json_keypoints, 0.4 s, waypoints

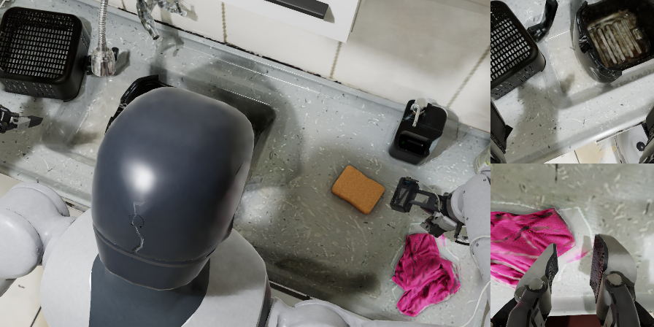R 382 -411 82, 3 22 -97, 100 -7 1, 30. L 254 449 279, 76 -29 -58, -38 -93 -2, 121. Camera -97 -171 1374, 33 13 -94, 37 -93 0
{"right": {"points": [378.6, -437.6, 199.4, 357.1, -409.2, 82.1, 406.8, -412.8, 82.7]}, "left": {"points": [162.8, 484.3, 349.4, 227.0, 384.0, 277.6, 280.1, 514.1, 280.9]}}

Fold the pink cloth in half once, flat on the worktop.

{"right": {"points": [374.6, -425.3, 137.7, 350.6, -433.5, 17.8, 397.5, -417.5, 17.6]}}
